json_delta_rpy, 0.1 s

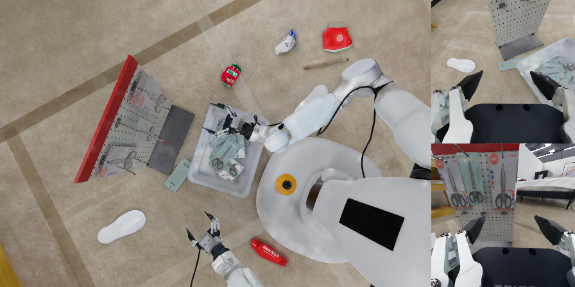R 551 -139 370, 100 3 1, 3 -100 -1, 95. L 434 265 319, 69 -23 -68, -39 -91 -9, 95. Camera 465 -18 1184, 1 -4 -100, -93 -37 0

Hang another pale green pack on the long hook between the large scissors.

{"right": {"position": {"x": -2.9, "y": -7.2, "z": -5.0}, "rotation": {"roll": 0.3, "pitch": 1.9, "yaw": 0.1}, "grip": 1.00}, "left": {"position": {"x": -2.1, "y": -6.5, "z": -5.2}, "rotation": {"roll": 0.4, "pitch": 1.6, "yaw": -1.4}}}
